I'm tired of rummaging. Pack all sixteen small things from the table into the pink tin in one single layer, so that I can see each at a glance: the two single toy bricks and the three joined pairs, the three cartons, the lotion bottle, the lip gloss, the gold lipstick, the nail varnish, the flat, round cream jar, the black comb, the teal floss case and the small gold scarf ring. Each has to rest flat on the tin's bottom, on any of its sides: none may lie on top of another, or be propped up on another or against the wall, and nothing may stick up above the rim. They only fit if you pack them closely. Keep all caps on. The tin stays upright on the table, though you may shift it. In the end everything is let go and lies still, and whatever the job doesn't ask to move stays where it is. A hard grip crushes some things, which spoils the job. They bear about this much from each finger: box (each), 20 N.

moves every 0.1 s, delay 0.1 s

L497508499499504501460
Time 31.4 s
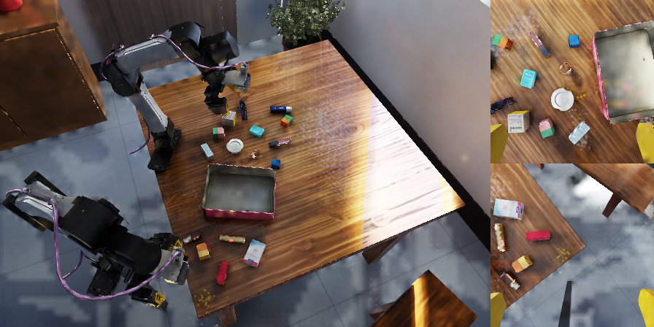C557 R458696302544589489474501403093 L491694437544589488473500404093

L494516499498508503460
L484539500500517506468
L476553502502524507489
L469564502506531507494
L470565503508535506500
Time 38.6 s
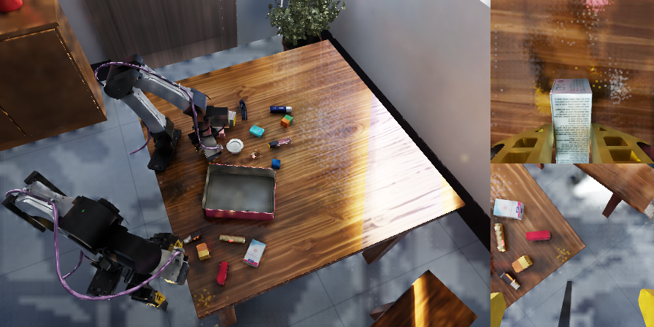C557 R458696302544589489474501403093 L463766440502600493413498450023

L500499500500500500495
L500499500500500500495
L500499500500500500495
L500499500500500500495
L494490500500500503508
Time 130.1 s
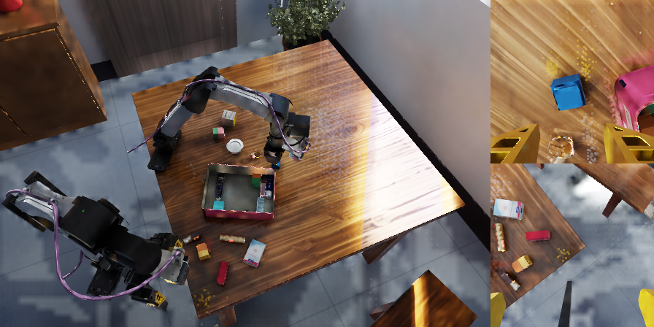C557 R458696302544589489474501403093 L529753425504600498454500411043

L501501502497569502500
L500502502497571504500
L495507502498571506500
L491512501499570508500
L490516501499558509500
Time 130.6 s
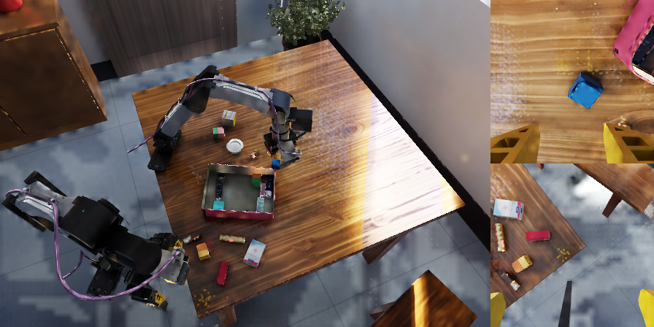C557 R458696302544589489474501403093 L533749425507600497405506471043

L491516500498546509500
L492514500497530509500
L491513500497518509500
L490513500496510509500
L489514500496506510500
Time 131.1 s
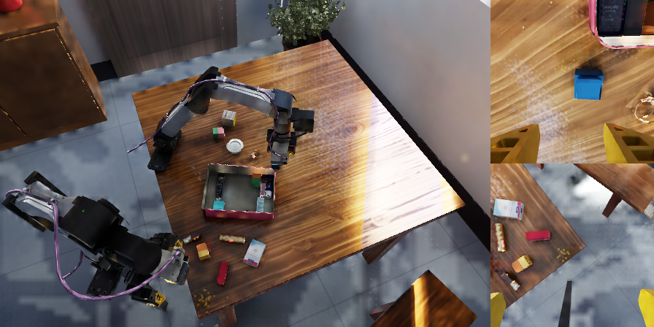C557 R458696302544589489474501403093 L533750425505600497401506514043

L489514500496504510500
L489514500496503510500
L490513501497502508500
L492508500498501506500
L495502499499501503500
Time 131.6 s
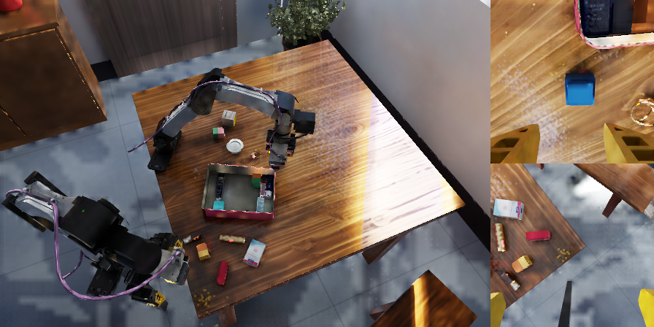C557 R458696302544589489474501403093 L531753426499600495402500518043

L497500499
hold
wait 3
L502499499500493499500
L503499499500487498500
L504499498500471498500
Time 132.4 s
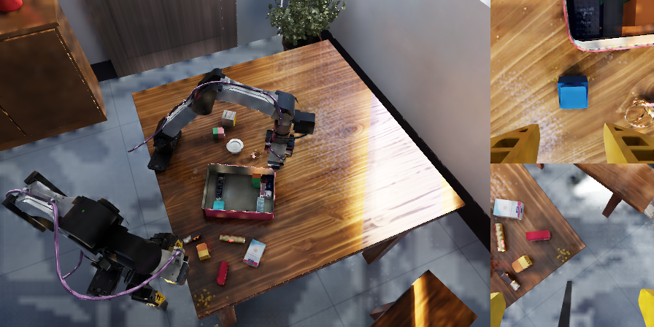C557 R458696302544589489474501403093 L530753425496600494402497518043

L504499497500457498500
L503499497500445497500
L503499496501438497500
L504497497501434496500
L508490498502432493500
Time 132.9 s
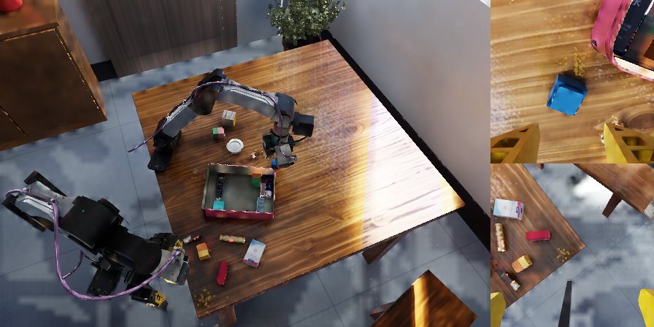C557 R458696302544589489474501403093 L529756426495600494406493466043

L507489498503433492500
L507486498503435492500
L508484498503446491500
L509483499503457491500
L509484500503472491500
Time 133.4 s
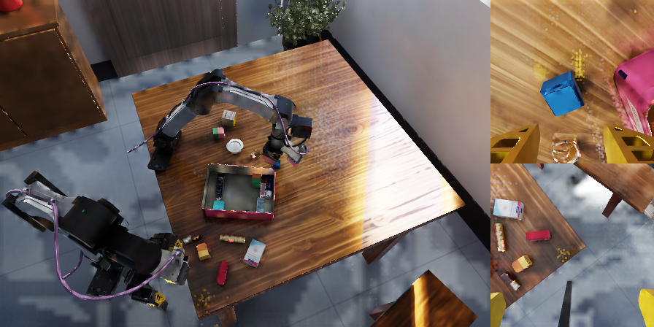C557 R458696302544589489474501403093 L527757425496600494452493413043

L509485500503483491500
L509485500503491491500
L509485500503495491500
L508486500503497491500
L507491501502499494500
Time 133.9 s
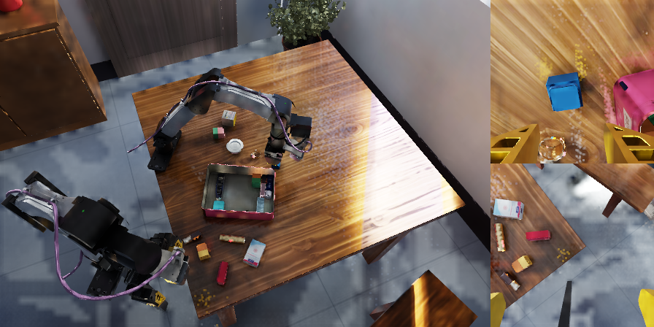C557 R458696302544589489474501403093 L528755425500600496469496405043

L504497502502500497500
L502502502
L501503501
L500503500
L500503500
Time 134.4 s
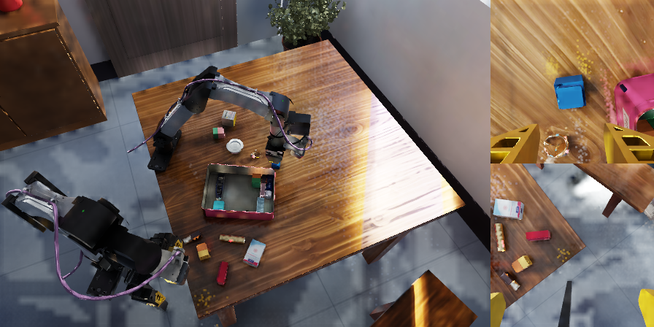C557 R458696302544589489474501403093 L529752425505600498470499405043

L499503500
L500503500
L499503500
L500503500
L500503499
L500503499
L500503499
L500503499
L500502500
L500502500
L500502500
L500502500
L501502499
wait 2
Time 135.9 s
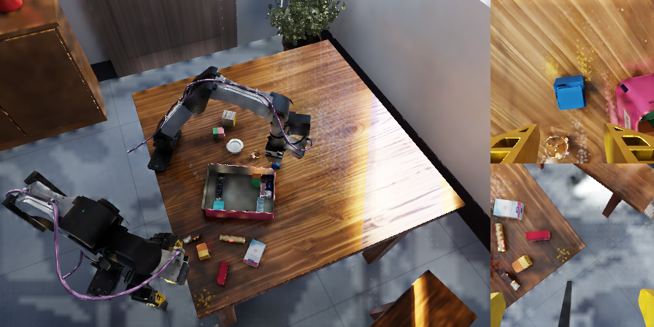C557 R458696302544589489474501403093 L529753425504600498469499405043

hold
L501498499
L501498499
L501498500499502499508
L501499500499505499508
L501499502499512499505
L500500504499517500500
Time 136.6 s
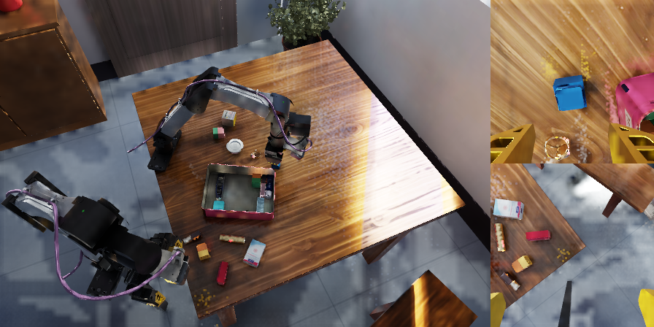C557 R458696302544589489474501403093 L529754425504600498467499406051

L500500503499518500500
L499500502499517500500
L499500501499515500500
L499501502499514501500
L499501502498514501500
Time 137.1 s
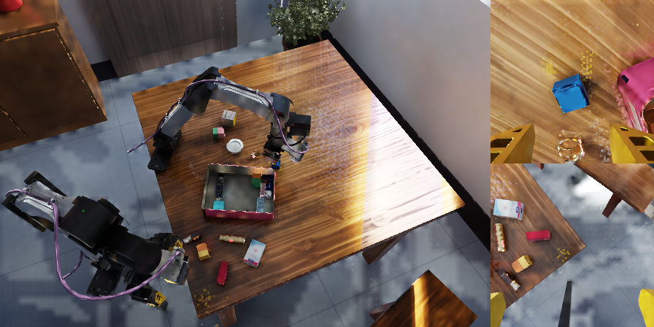C557 R458696302544589489474501403093 L529754425504600498448500415051

L499501501498514501500
L500501501498513501500
L500501501498513500500
L500504501498513500500
L500507501497513500500
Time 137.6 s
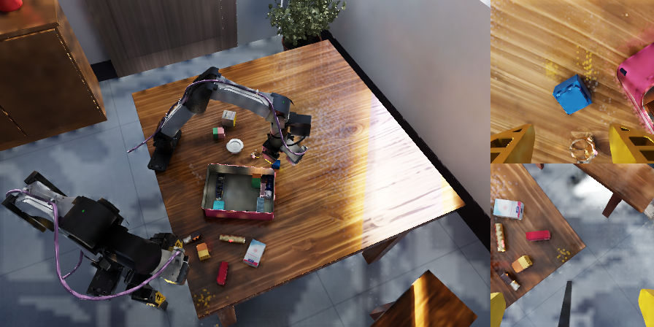C557 R458696302544589489474501403093 L530753425504600498434501425051

L500510502497513501500
L498512502497513502500
L497518503498513502489
L497523502498513502489
L495527502498513502493
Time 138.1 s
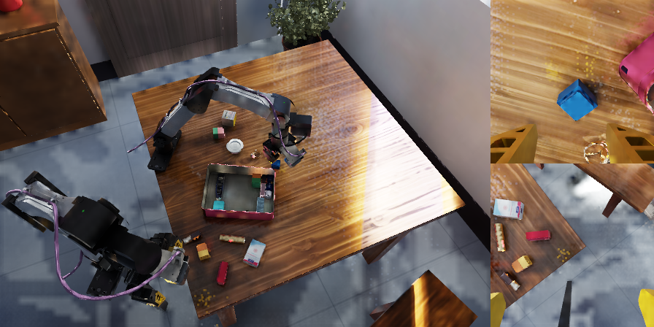C557 R458696302544589489474501403093 L531755425505600497422502437044

L494528502498513503500
L494523502498509503500
L495519502498509503500
L494517502497509503500
L493515503497508503500
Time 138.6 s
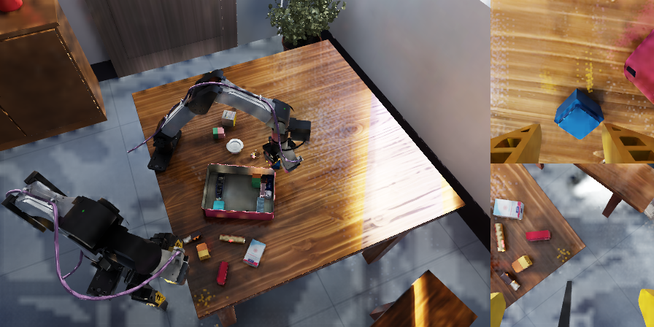C557 R458696302544589489474501403093 L532761425505600497414503449041

L491517503498508504500
L491518503498508504500
L491518503498507505500
L490515503498509505500
L490513503498510505500
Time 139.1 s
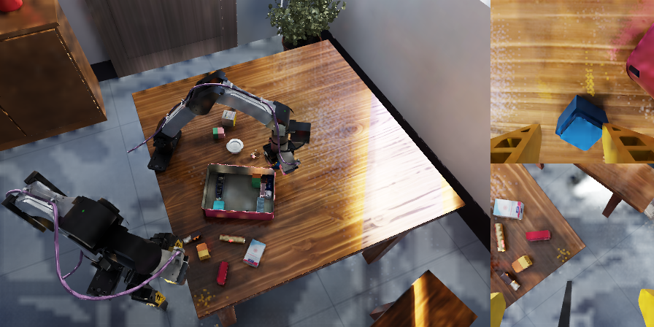C557 R458696302544589489474501403093 L532764425505600496409503459041

L490513503498512505500
L490513504498512505500
L489514504498513505500
L489514505499513506500
L489514506499513506500
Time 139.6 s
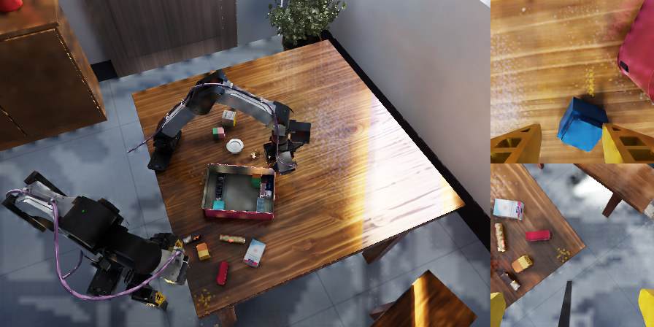C557 R458696302544589489474501403093 L532764424505600495404503474041

L489514506499513506500
L489514506500513506500
L489514507500513506500
L489514508500512506500
L489515508500513507500
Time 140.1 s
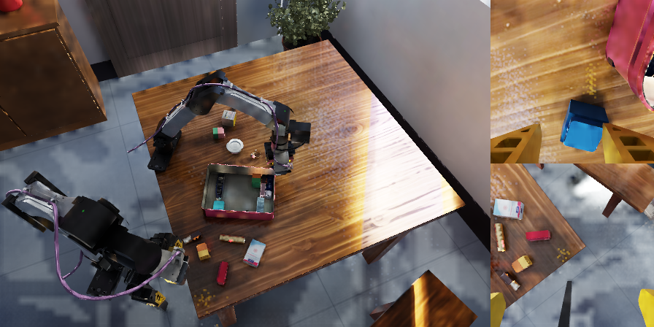C557 R458696302544589489474501403093 L532764423504600493401504491041

L489515509501516507500
L489515509501519507500
L488515509501517507500
L488516509501514507500
L487516509501509507500
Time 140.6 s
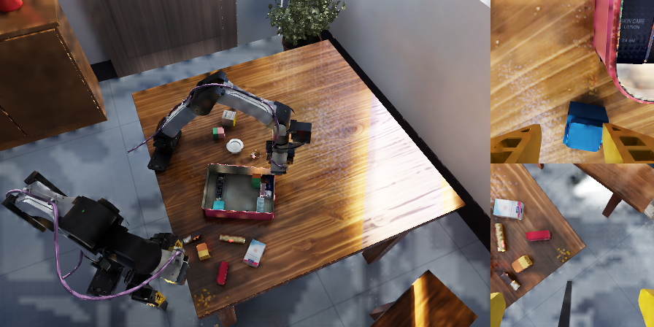C557 R458696302544589489474501403093 L533763423504600493401505511041

L487516509501505508500
L487516509501502508500
L487516509501500508500
L487516510501499508500
L487516510501499508500
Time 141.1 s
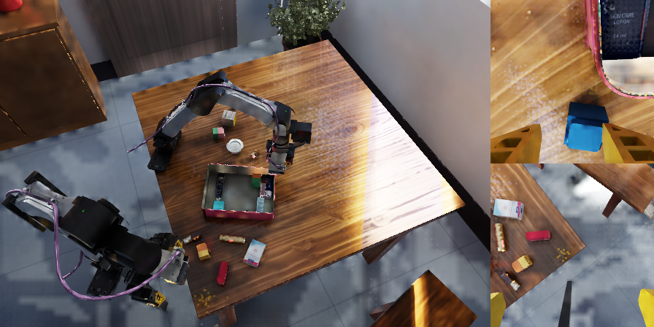C557 R458696302544589489474501403093 L533763423504600493402505518041

L487516509501499508500
L487516509501499508500
L485510510501498509500
L482504510501498510500
L481490510501498510500
L479477510501498511500
L482470509501499509511
L485469508500499507511
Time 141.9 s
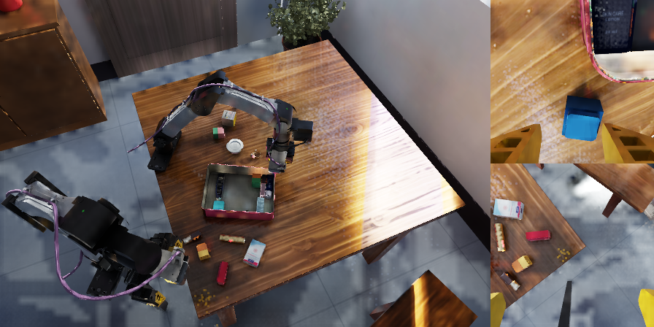C557 R458696302544589489474501403093 L533760423502600494402503518043

L484479508500499507507
L485486508500498506500
L486491508500498505500
L486493507500498505500
L487493507500498505500
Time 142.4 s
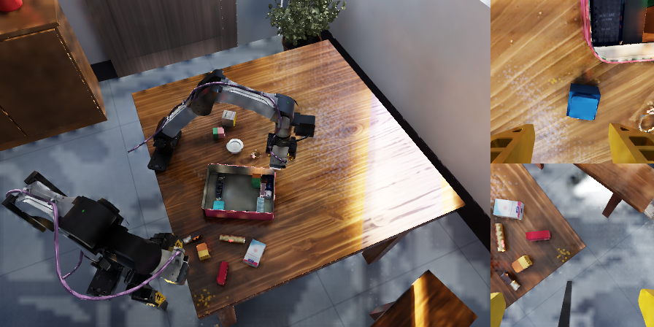C557 R458696302544589489474501403093 L533755424501600494402502518051

L487493507500498505500
L487493507500498505500
L488493507500498505500
L489493506500499504500
L493494503
L495495500
L498495499
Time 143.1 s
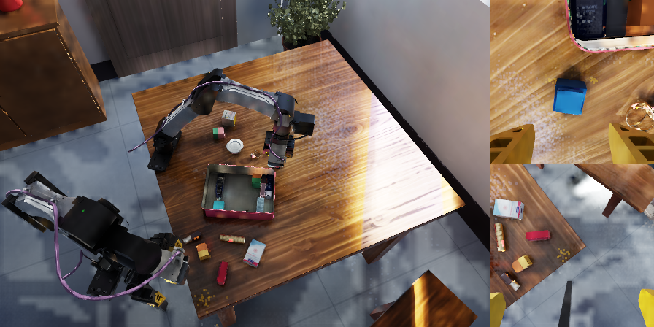C557 R458696302544589489474501403093 L530755426496600494401497517051

L500495499
L501495499
L501495498
L501496498
L501498499
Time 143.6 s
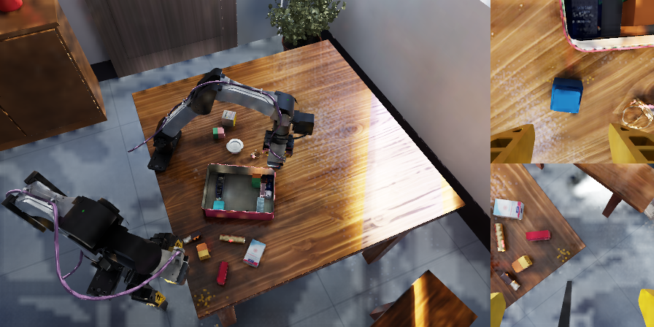C557 R458696302544589489474501403093 L529754426496600495401497517051

hold
hold
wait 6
L504509500500504499500
L508517500500508498500
L509525501500510497500
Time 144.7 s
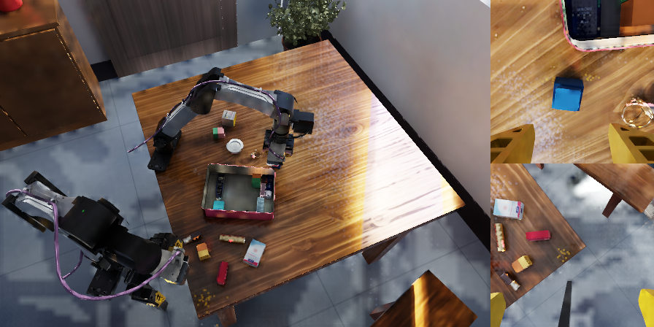C557 R458696302544589489474501403093 L530753426497600494402498519051

L509532501500509498500
L507535502500508499500
L508533502500506499500
L506533502500505500500
L504531502501503501500
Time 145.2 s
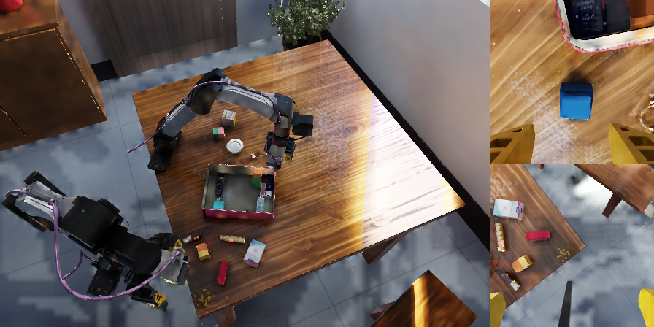C557 R458696302544589489474501403093 L531757425500600494404502529051

L501531503501502503500
L499531503501500504500
L496533503501500505500
L495534503501500506500
L495534503501500506500
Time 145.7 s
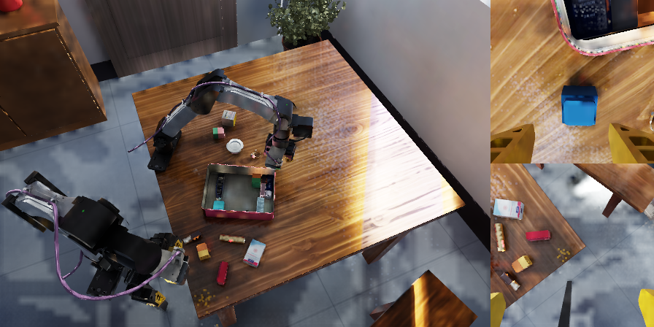C557 R458696302544589489474501403093 L532759425501600494405503531051

L496531503501499505500
L497528503501499504500
L497525503501499504500
L498524503501499503500
L498523503501499503500
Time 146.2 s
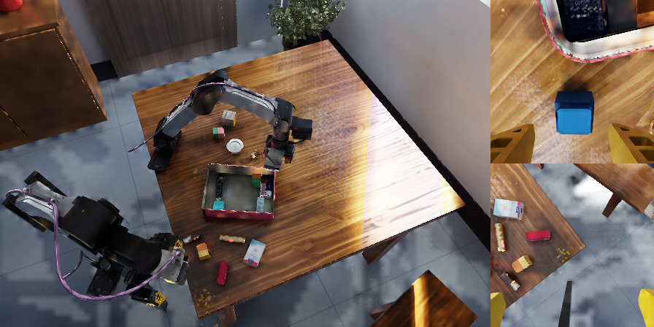C557 R458696302544589489474501403093 L531762425499600494405501532051

L498523503501499504500
L499520503501499503500
L499514503
L500505502
hold
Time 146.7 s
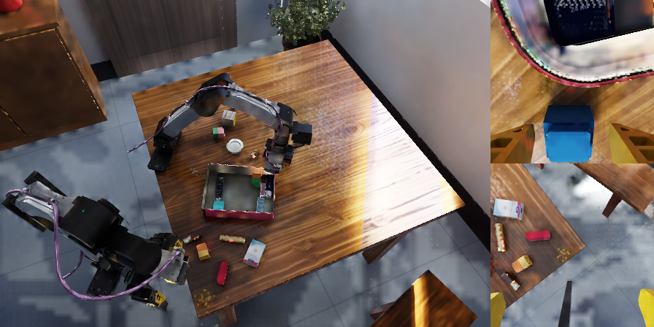C557 R458696302544589489474501403093 L530768426496600494405498531051

L501498500
hold
hold
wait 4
L500499500500500500475
L500499500500500500475
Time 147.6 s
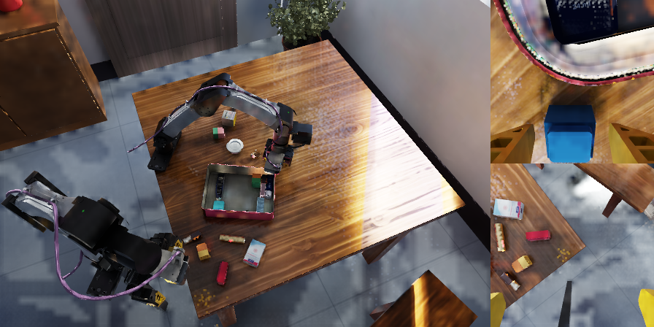C557 R458696302544589489474501403093 L530768426496600494405498531046

L500499500500500500485
L500499501500500500495
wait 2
L497491501500500502506
L493483501501500503500
L490462502501500505500
L487445502501500506500
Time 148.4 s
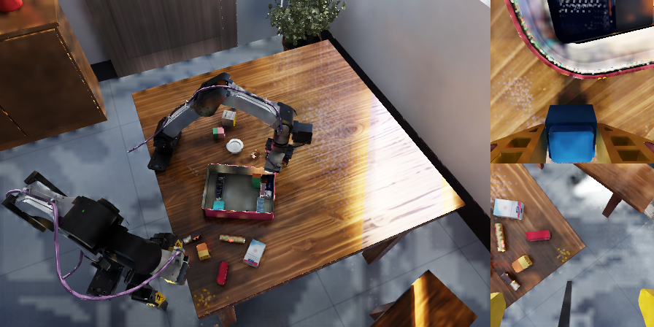C557 R458696302544589489474501403093 L530766426496600494405498531031

L489435501501500504500
L489435500501500503500
L483450490501499501500
L480464480501498498500
L465479463502495498500
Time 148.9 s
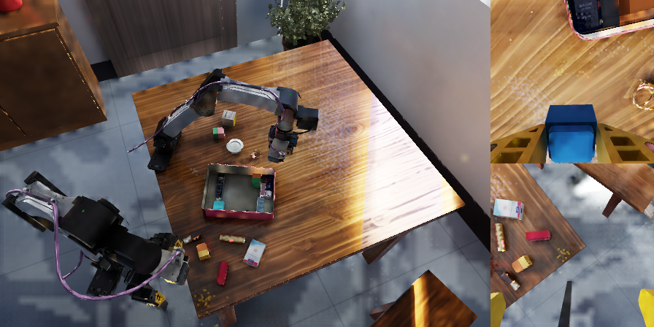C557 R458696302544589489474501403093 L532748425497600494405499530031

L454485448503494498500
L450487439503492496500
L453488438502489494500
L455489442502486493500
L455491444503485494500
